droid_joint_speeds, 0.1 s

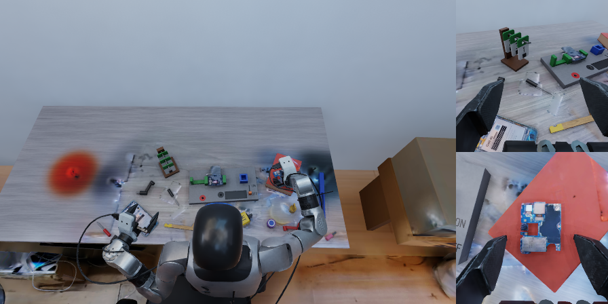R joints -40 -52 10 2 47 79 14, 339 -230 64, 47 17 -86, 33 -94 -1, 71. L joints 17 20 75 -38 -20 47 -83, 165 288 158, 90 -36 -26, -36 -93 4, 82. Camera -99 -28 1049, 50 3 -87, 2 -100 -2

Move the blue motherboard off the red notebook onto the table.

[-0.08, -0.04, 0.21, 0.16, 0.12, -0.20, -0.10, 0.14, 0.00, 0.00, 0.00, 0.00, 0.00, 0.00, 0.00, 0.00]
